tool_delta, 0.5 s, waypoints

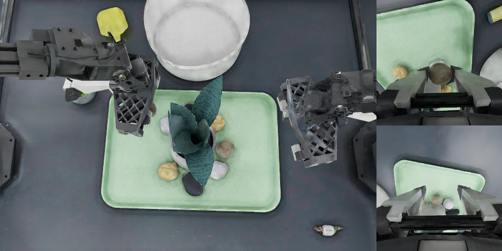R 205 671 180, -4 100 -1, 20 0 -98, 57. L -74 709 241, 12 99 -4, 18 2 98, 38. Camera 791, 1 96 28, 100 -1 0

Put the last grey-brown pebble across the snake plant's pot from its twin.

R510502486500502501501 L496457510498497501483
